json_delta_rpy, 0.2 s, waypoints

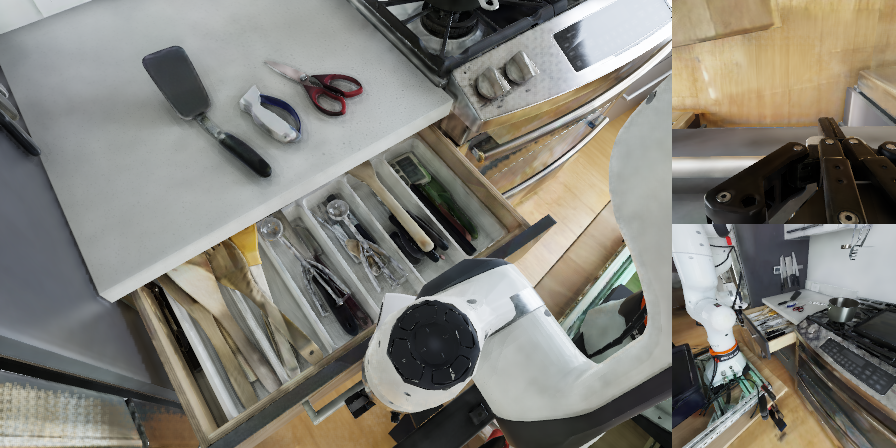R 216 342 -96, 3 1 -100, 16 99 2, 0. Camera 209 442 591, 33 -31 -89, -68 -73 0

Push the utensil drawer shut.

{"arm": {"position": {"x": 59.1, "y": -10.9, "z": -0.1}, "rotation": {"roll": -1.6, "pitch": -3.2, "yaw": 0.1}}}
